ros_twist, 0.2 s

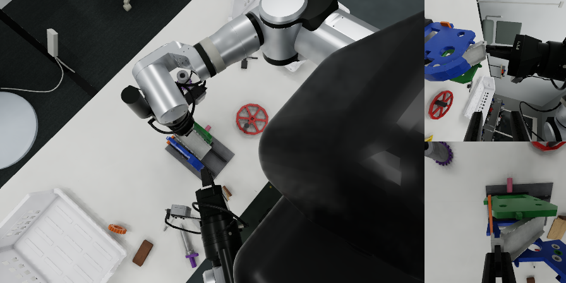R 378 12 229, 0 -1 -100, -100 -2 0, 8. L 202 67 289, 78 -56 -28, 30 -5 95, 33. Camera 170 86 932, 13 -14 -98, -75 -66 0

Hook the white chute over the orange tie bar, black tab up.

right_twist: {linear: {x: 0.011, y: 0.000, z: -0.047}, angular: {x: -0.01, y: 0.01, z: -0.01}}
right_gripper: {position: 0.000}
left_twist: {linear: {x: 0.000, y: 0.000, z: 0.000}, angular: {x: 0.00, y: 0.00, z: 0.00}}
left_gripper: {position: 0.033}
